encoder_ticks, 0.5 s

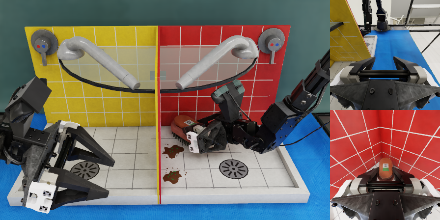R joints -18 23 44 36 -54 -13, 242 -67 61, 72 63 -30, 66 -75 0, 45. L joints -15 -15 62 -31 -30 22, -44 95 166, 1 -94 -35, -100 -1 -1, 62. Camera -407 -1 508, 85 1 -52, 0 -100 0
1839,2315,2552,2462,1437,1896,45,1873,1876,2756,1701,1711,2297,62

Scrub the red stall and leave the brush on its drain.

1838,2321,2553,2460,1429,1900,0,1873,1876,2756,1701,1711,2297,63
